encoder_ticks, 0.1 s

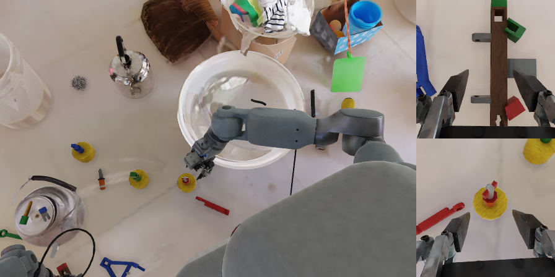R joints -29 59 -39 85 -5 -22 -55, 333 23 127, -12 48 -87, 97 24 -1, 59. L joints -13 -30 129 -68 58 -38 -5, 139 563 74, -40 -1 -92, -13 99 5, 59. Camera 110 68 1198, 28 -14 -95, -44 -90 0
1714,2720,1600,3020,1993,1800,1418,59,1898,1707,3519,1272,2706,1618,1990,59

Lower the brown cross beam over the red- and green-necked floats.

1714,2720,1600,3020,1993,1800,1418,60,1924,1712,3506,1304,2742,1588,1955,61
